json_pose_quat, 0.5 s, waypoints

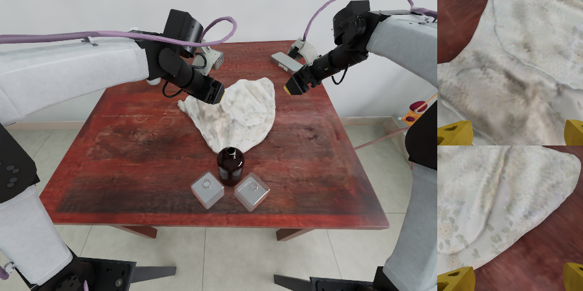R 542 -206 150, 40 49 -77, 79 -61 2, 56. L 477 54 165, 55 -34 -77, -53 -85 -1, 56. Camera 49 -17 502, 57 7 -82, 7 -100 -4
{"right": {"position": [0.542, -0.206, 0.150], "rotation": [0.139, -0.844, -0.417, -0.306], "gripper": 0.056}, "left": {"position": [0.477, 0.054, 0.165], "rotation": [0.091, 0.903, -0.260, 0.330], "gripper": 0.056}}

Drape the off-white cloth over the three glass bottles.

{"right": {"position": [0.546, -0.208, 0.150], "rotation": [0.160, -0.842, -0.418, -0.301], "gripper": 0.055}, "left": {"position": [0.485, 0.056, 0.158], "rotation": [0.091, 0.908, -0.256, 0.319], "gripper": 0.055}}
